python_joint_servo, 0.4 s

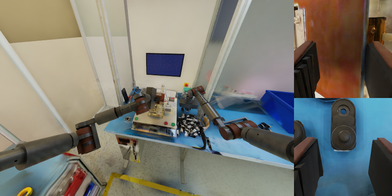R joints -37 79 84 -50 -8 78 30, 871 -370 63, 44 -28 -85, -37 -92 11, 32. L joints -143 -99 150 -72 -1 67 29, 781 -52 235, 73 -37 -58, -58 12 -81, 30. Torso joints 570. Base. Head 0 34. Camera 143 2 684, 82 1 -57, 1 -100 -2
right.servo_j([-0.647, 1.378, 1.473, -0.869, -0.132, 1.368, 0.520])
right.gripper.move(0.032)
left.servo_j([-2.497, -1.730, 2.620, -1.248, -0.015, 1.173, 0.502])
left.gripper.move(0.030)
torso.move(0.570)
base.move(0.000, 0.000, 0.000)
head.move(0.000, 0.599)

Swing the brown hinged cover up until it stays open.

right.servo_j([-0.730, 1.320, 1.473, -1.281, 0.006, 1.588, 0.433])
left.servo_j([-2.450, -1.719, 2.605, -1.310, 0.145, 1.126, 0.496])
